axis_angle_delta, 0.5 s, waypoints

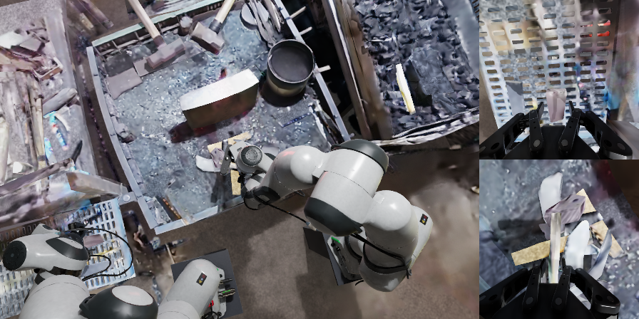R 377 31 57, 4 7 -100, 87 -49 0, 40. L 239 640 239, 0 0 -100, 100 0 0, 61. Camera 198 92 1304, 18 -5 -98, -25 -97 0

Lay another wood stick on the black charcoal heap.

right position: 0.0 0.1 0.0; rotation: 0.21 0.98 0.02 0.5; gripper: 0.0
left position: 0.0 0.0 0.0; rotation: 0.81 -0.58 -0.02 0.1; gripper: 6.1
